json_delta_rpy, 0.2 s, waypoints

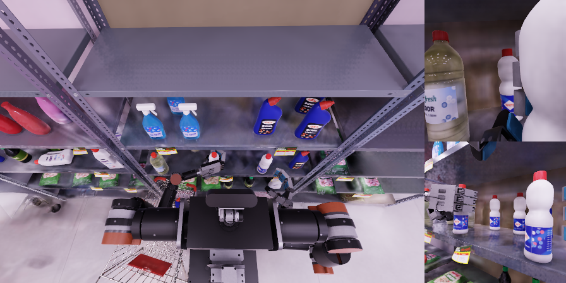R 241 -258 156, 54 84 5, -73 43 53, 121, tips -102 -40 148, -150 -182 138, -123 -202 135, -93 -218 133. L 451 82 114, 96 26 -6, 26 -86 44, 3, tips -97 78 126, -80 84 111, -53 97 105, -29 114 102. Camera -104 43 1227, 50 3 -86, 1 -100 -2

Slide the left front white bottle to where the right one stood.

{"right": {"position": {"x": -0.5, "y": -0.2, "z": 0.5}, "rotation": {"roll": 0.0, "pitch": 0.1, "yaw": -0.1}, "grip": 0.86, "thumb": {"thumb_x": 0.1, "thumb_y": 0.1, "thumb_z": 0.0}, "index": {"index_x": -0.6, "index_y": -0.7, "index_z": -0.3}, "middle": {"middle_x": -0.5, "middle_y": -0.6, "middle_z": -0.3}, "ring": {"ring_x": -0.5, "ring_y": -0.8, "ring_z": -0.3}}, "left": {"position": {"x": -0.7, "y": -33.1, "z": 0.5}, "rotation": {"roll": 0.0, "pitch": -0.1, "yaw": -0.1}, "grip": 0.00, "thumb": {"thumb_x": -0.1, "thumb_y": -0.1, "thumb_z": 0.1}, "middle": {"middle_x": -0.2, "middle_y": 0.3, "middle_z": 0.4}, "ring": {"ring_x": -0.1, "ring_y": 0.2, "ring_z": 0.3}}}
